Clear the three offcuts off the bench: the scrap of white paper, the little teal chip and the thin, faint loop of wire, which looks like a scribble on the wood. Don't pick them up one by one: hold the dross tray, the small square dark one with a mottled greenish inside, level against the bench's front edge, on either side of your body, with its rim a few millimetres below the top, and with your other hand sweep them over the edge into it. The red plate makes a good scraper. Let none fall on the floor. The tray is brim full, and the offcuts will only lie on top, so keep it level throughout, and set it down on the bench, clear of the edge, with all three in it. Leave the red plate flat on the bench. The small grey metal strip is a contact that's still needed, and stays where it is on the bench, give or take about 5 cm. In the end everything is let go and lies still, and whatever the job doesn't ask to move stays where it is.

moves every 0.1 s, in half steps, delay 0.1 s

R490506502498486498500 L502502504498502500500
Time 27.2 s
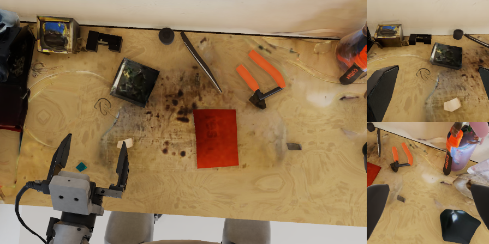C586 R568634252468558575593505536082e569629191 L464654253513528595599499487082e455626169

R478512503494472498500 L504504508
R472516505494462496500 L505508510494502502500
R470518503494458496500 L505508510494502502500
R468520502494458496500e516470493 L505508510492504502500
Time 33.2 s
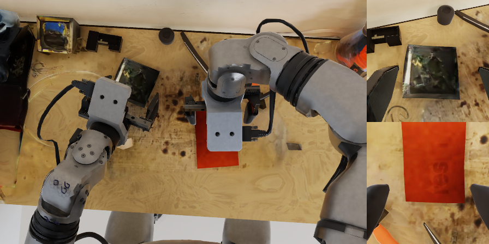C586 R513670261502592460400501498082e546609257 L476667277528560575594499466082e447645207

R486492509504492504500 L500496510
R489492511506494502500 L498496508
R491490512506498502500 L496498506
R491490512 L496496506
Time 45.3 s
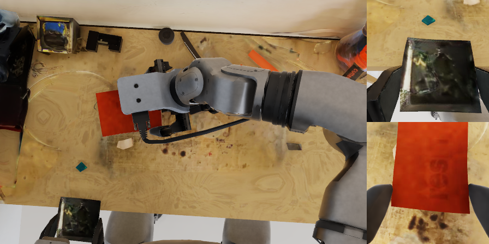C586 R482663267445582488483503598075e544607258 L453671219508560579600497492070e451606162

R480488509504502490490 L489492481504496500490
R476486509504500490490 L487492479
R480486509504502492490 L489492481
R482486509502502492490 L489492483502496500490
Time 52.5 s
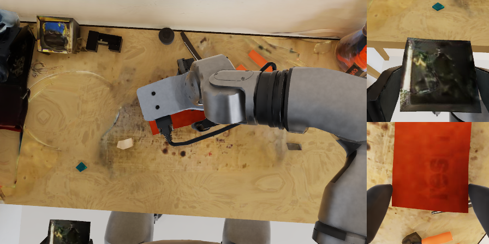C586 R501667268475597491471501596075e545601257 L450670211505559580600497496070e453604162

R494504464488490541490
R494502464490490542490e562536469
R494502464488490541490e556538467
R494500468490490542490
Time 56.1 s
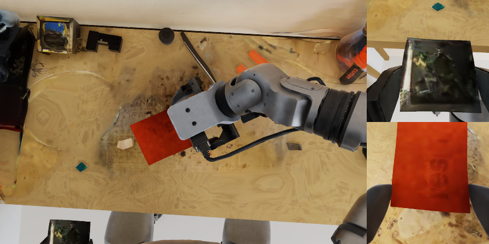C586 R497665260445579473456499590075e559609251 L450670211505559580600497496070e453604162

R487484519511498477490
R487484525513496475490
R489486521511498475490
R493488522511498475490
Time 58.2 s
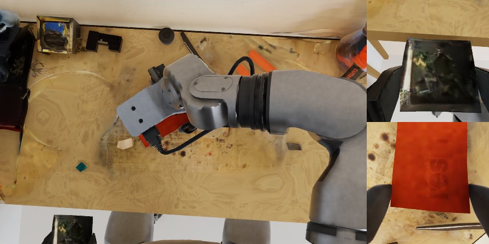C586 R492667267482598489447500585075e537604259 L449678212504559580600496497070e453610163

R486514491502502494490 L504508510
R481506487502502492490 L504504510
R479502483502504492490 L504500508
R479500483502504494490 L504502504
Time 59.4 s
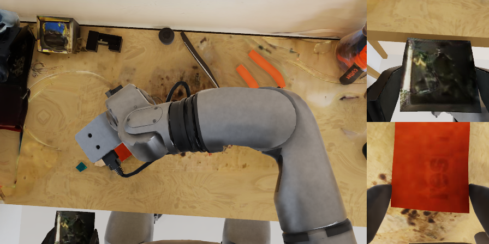C586 R478668260492600495440499580076e519605256 L450679214505560580600496497070e453612163

R472500497504480496490
R472502497502478496490
R472502497502474496490
R474502499502472496490
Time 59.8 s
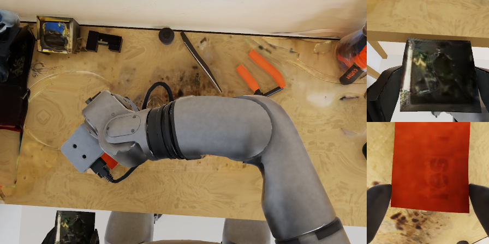C586 R472668259494600495429499570076e513604254 L450679214505560580600496497070e453612163

R474502499504470496490
R474502499504468498490
R472502497502466498490e481512485
R474502499502466498490
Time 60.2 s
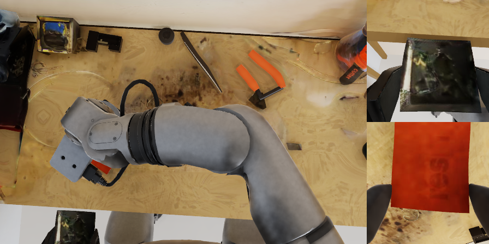C586 R466668258496600496416499555076e509604251 L450679214505560580600496497070e453612163

R482502499500476498490
R486502497500478498490
R484504495500478498490
R484504495502478498490
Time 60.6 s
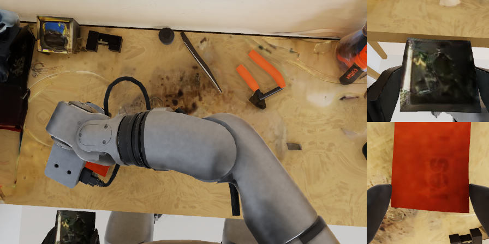C586 R462668256497600496409499541076e506606249 L450679214505560580600496497070e453612163

R488504495502484498490
R494502494502488498490
R494504492500488498490
R494504492500490498490
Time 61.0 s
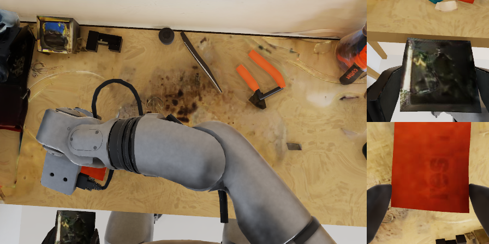C586 R460668255497600496405499532076e504606247 L450679214505560580600496497070e453612163

R496504492500492498490
R498504494
R498504494502496498490
R498504494
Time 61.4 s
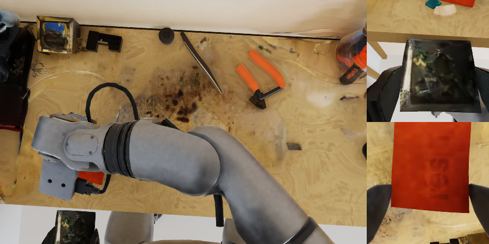C586 R458668253498600496404499528076e503606246 L450679214505560580600496497070e453612163

R500504494500496500490
R500504494
R500504494500496498490
R498504496
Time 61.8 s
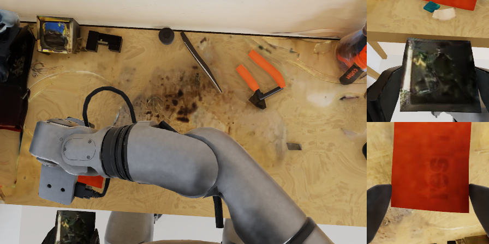C586 R458668252498600496404499526076e502606245 L450679214505560580600496497070e453612163

R498504494
R500504496500498500490
R500504494500496500490
R500504494
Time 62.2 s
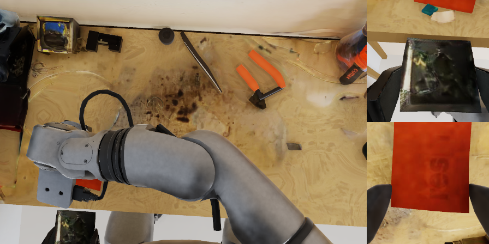C586 R457668250498600496403499524076e501606245 L450679214505560580600496497070e453612163

R500504496
R498504494500496498490
R498504494
R500504496
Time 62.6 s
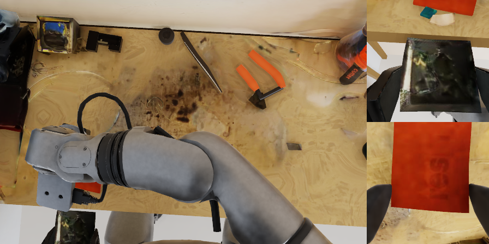C586 R456668249498600497403499523076e501606244 L450679214505560580600496497070e453612163

R504502500
R504502502
R504504500
R502504502
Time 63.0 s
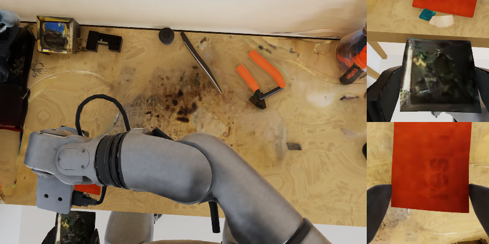C586 R456668249498600497402499522076e501606244 L450679214505560580600496497070e453612163

R502504502
R504504502
R504504502
R504504502
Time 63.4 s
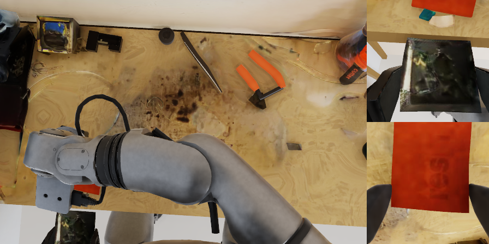C586 R456668249498600497402499522076e500607244 L450679214505560580600496497070e453612163

R504504502
R504504502
R504504502
R504504502
R498504494 L494500502
R493506484500498496490 L488500503
R491504478 L490500504
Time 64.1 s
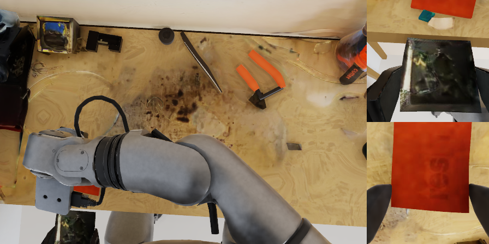C586 R455668247498600497402499521076e500607243 L449679214506560580600496496070e452612163

R493502474500496498490 L492500502
R495502476
R495504472498498500490
R493508470
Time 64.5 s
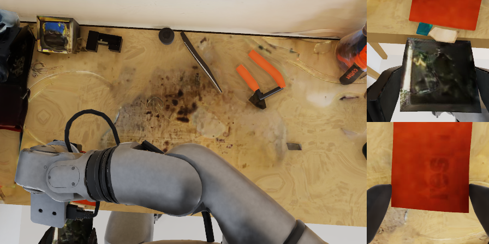C586 R454668243499600497402500519076e498607240 L449679214506560580600496496070e452612163

R493510470498498500490
R493510470
R497508478498498500490
R499506482
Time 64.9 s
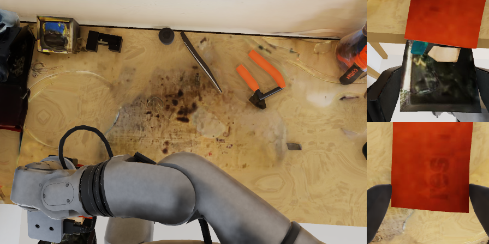C586 R452669238499600497401500517076e496607238 L449679214505560580600496497070e452612163

R501506488
R500504492
R506494496494502500490
R510482500490506500490
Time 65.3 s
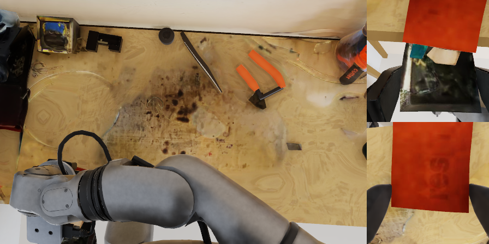C586 R452669237499600497401499517076e497607239 L449679214505560580600496496070e452612163

R518480503482512501490
R522484501476516503490
R526494501472520505490
R526502499470520507490
